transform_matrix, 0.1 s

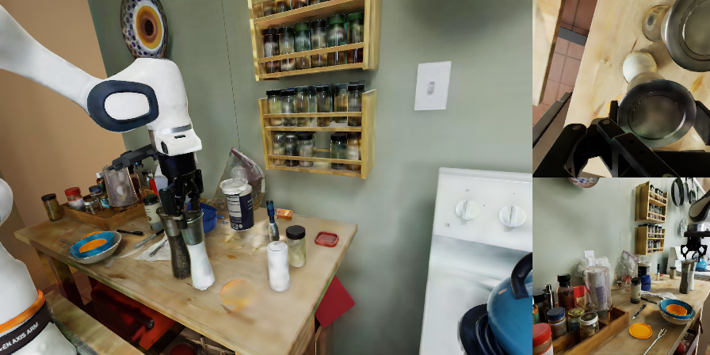R 325 -127 187, 0 0 -100, 94 34 0, 68. Camera -53 -612 467, 78 54 -32, 54 -84 -9
matrix: -0.335 0.942 0.002 0.325 0.942 0.335 0.004 -0.127 0.003 0.003 -1.000 0.187; gripper: 0.068

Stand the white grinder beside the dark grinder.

matrix: -0.342 0.940 -0.005 0.326 0.940 0.342 -0.001 -0.128 0.001 -0.005 -1.000 0.186; gripper: 0.085
